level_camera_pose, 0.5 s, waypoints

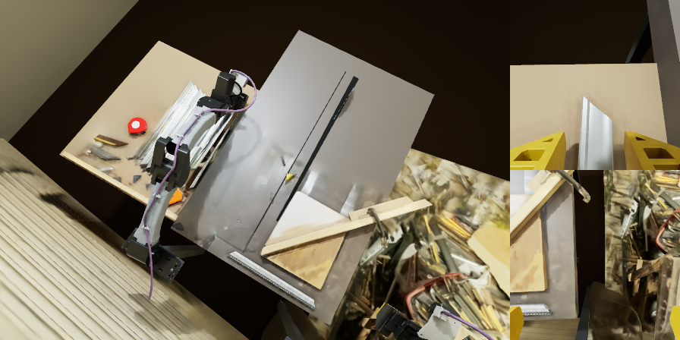R 352 716 -176, 24 90 37, 85 -1 -53, 93. L -62 1015 567, 34 73 60, 87 0 -49, 34. Camera 1017, 0 97 25, 100 0 0
R588679206524590537585499447093 L484754392534573560587500451034

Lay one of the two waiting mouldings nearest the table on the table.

R588679206524590537585499448093 L484756392533574559587500451034
